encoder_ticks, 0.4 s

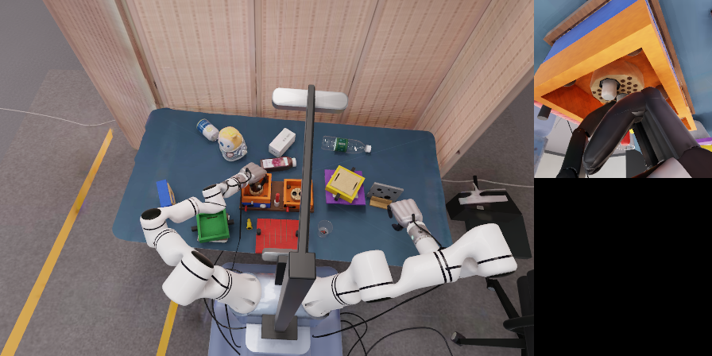R joints 16 -39 0 -114 -81 58 -20, 289 -410 187, 3 24 -97, 98 21 8, 23, tips -16 93 120, -32 113 146, -32 73 91, -46 74 76, -62 80 65. L joints -39 -95 -52 -85 -25 21 137, 454 80 95, -26 -43 -87, 85 -52 0, 12, tips 14 93 111, 41 108 144, 35 74 84, 48 75 70, 64 78 60. Camera -183 38 1301, 49 1 -87, 4 -100 1
2234,1606,2044,749,1124,2713,1820,23,-16,93,120,-32,113,146,-32,73,91,-46,74,76,-62,80,65,1600,972,1451,1084,1767,2288,3608,12,14,93,111,41,108,144,35,74,84,48,75,70,64,78,60

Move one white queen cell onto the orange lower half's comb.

2234,1606,2044,749,1124,2713,1820,29,-16,94,119,-32,113,146,-32,73,91,-46,74,76,-62,80,65,1581,1034,1436,1016,1721,2337,3591,0,14,93,111,41,108,144,35,74,84,48,75,70,64,78,60
